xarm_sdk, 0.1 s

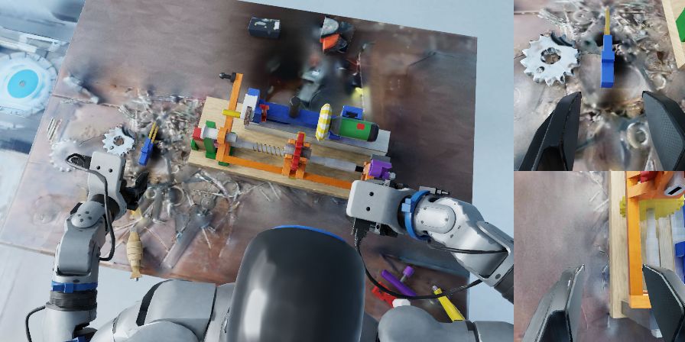R 209 -74 140, 23 61 -76, 96 -4 26, 43. L 217 306 53, 79 -6 -61, -6 -100 3, 44. Camera -1 41 859, 31 6 -95, 19 -98 0
right.set_servo_cartesian([209.2, -73.8, 139.8, 161.2, -36.6, 99.0])
right.set_gripper_position(447)
left.set_servo_cartesian([217.0, 306.2, 52.6, 177.3, -52.4, -1.2])
left.set_gripper_position(458)

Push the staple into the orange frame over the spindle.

right.set_servo_cartesian([209.2, -73.8, 139.8, 161.1, -36.6, 99.0])
right.set_gripper_position(443)
left.set_servo_cartesian([217.3, 305.8, 46.1, 178.2, -51.8, -1.7])
left.set_gripper_position(454)
